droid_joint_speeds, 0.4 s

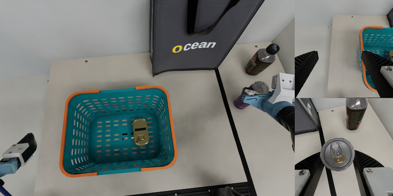R joints -36 79 -44 41 22 -52, 338 -452 124, 68 -19 -71, -28 -96 -1, 56. L joints 7 45 -61 -7 68 9, 220 293 275, 69 0 -72, 0 -100 0, 94. Camera 120 -39 699, 38 -3 -92, -11 -99 -1

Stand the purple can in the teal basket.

[-0.01, -0.15, -0.36, -0.51, 0.43, 0.59, 0.49, 0.00, 0.00, 0.00, 0.00, 0.00, 0.00, 0.00]
